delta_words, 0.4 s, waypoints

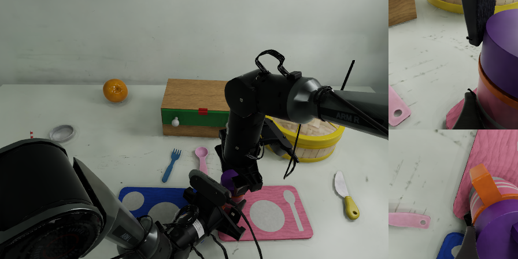R 88 432 321, 0 100 1, 32 1 -95, 54. L 86 492 317, 63 34 70, 75 0 -67, 54. Camera 520, 1 67 74, 100 -1 0

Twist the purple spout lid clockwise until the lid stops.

R up 2 tipaway 0 close 11 L up 2 tipleft 1 close 10
